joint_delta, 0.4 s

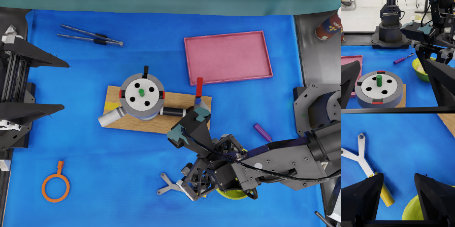R joints 22 9 17 -10 54 74, -132 -72 111, 5 24 -97, 69 -71 -14, 34. L joints -1 -54 68 -2 -14 0, -6 179 303, -1 -100 -1, -100 1 3, 67. Camera -129 7 668, 21 -3 -98, 1 -100 3

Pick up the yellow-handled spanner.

R563535494451469390501
